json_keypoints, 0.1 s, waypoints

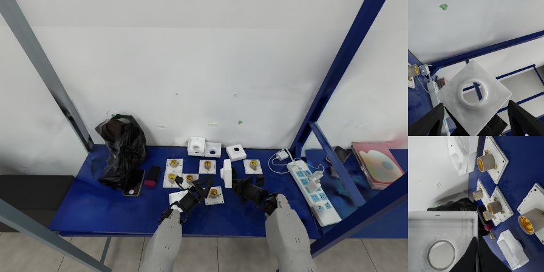R 604 -43 128, 64 68 -36, -43 -7 -90, 2. L 588 41 158, 67 -69 29, -34 6 94, 65. Base. Camera 158 62 870, 69 1 -73, 2 -100 1
{"right": {"points": [526.7, -124.6, 171.2, 608.4, -42.5, 137.9, 598.9, -44.1, 118.0]}, "left": {"points": [508.0, 123.6, 123.9, 574.0, 43.9, 197.9, 602.8, 38.9, 118.6]}, "base": [0.0, 0.0, 0.000]}

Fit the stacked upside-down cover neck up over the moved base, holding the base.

{"right": {"points": [526.5, -124.0, 171.6, 607.9, -42.3, 137.0, 599.3, -43.8, 119.0]}, "left": {"points": [514.9, 119.7, 123.9, 580.6, 38.2, 196.2, 609.2, 34.7, 117.1]}}
